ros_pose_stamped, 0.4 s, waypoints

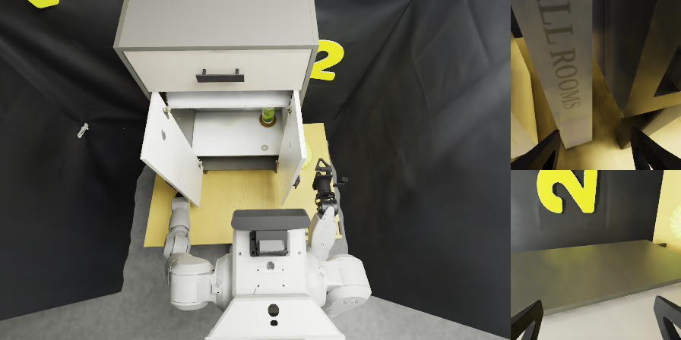R 445 -257 542, 94 -3 -34, -34 -3 -94, 89. L 594 415 75, 89 -27 -36, -28 -96 2, 57. Camera 60 31 1607, 33 0 -94, -2 -100 -1
right_pose: {position: {x: 0.4451, y: -0.2571, z: 0.5424}, orientation: {x: -0.582, y: 0.574, z: -0.422, w: 0.393}}
right_gripper: {position: 0.0889}
left_pose: {position: {x: 0.5944, y: 0.4149, z: 0.0755}, orientation: {x: 0.818, y: -0.112, z: 0.557, w: 0.088}}
left_gripper: {position: 0.0568}

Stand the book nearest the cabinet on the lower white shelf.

right_pose: {position: {x: 0.4442, y: -0.2571, z: 0.5443}, orientation: {x: -0.582, y: 0.574, z: -0.422, w: 0.393}}
right_gripper: {position: 0.0896}
left_pose: {position: {x: 0.5975, y: 0.4336, z: 0.0832}, orientation: {x: 0.816, y: -0.107, z: 0.563, w: 0.075}}
left_gripper: {position: 0.0570}
